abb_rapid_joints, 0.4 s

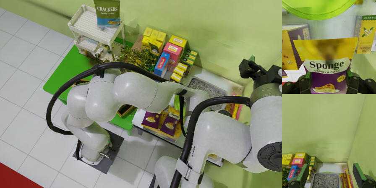R joints 1 -61 -4 -130 0 134 -2, 370 -289 741, 91 0 -42, 0 -100 0, 91. L joints -14 17 -54 -116 16 124 -77, 233 -276 195, -3 2 -100, 3 -100 -2, 65. Camera -68 -78 1239, 35 17 -92, 43 -90 0
T_ROB_R: MoveAbsJ [0.5,-61.4,-4.4,-130.0,-0.2,133.8,-1.7], vmax, fine, tool0;
T_ROB_R: g_MoveTo 90.8;
T_ROB_L: MoveAbsJ [-14.4,17.4,-54.1,-116.3,15.7,123.8,-76.7], vmax, fine, tool0;
T_ROB_L: g_MoveTo 64.6;

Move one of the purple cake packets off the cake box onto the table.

T_ROB_L: MoveAbsJ [-20.0,24.2,-48.3,-118.1,24.2,131.8,-82.0], vmax, fine, tool0;
T_ROB_L: g_MoveTo 64.5;
